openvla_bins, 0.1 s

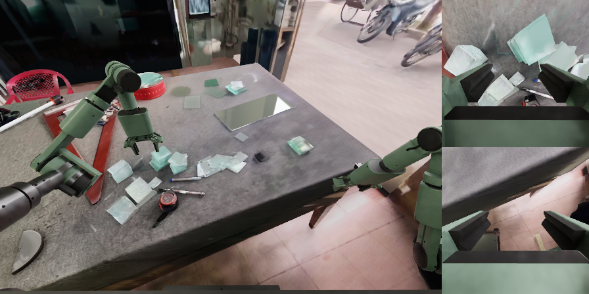R 459 152 696, 0 51 86, 100 1 -1, 75. L -301 18 784, 0 71 70, 98 -15 15, 68. Base. Camera 679, 0 -71 -70

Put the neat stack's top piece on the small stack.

128 128 128 128 128 128 255 108 132 125 127 152 152 231 128 128 128
